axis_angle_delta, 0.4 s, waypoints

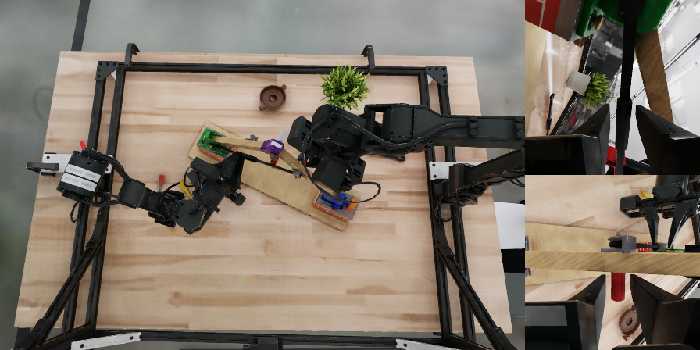R 34 -78 187, -2 53 -85, 36 80 49, 22. L 54 75 117, 84 -55 0, 23 36 91, 23. Camera -170 12 913, 23 1 -97, 2 -100 0

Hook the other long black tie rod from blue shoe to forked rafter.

right position: 0.3 -2.4 2.8; rotation: -0.15 0.31 -0.94 1.6; gripper: 2.2
left position: -3.0 1.9 0.0; rotation: -0.29 0.49 0.82 0.7
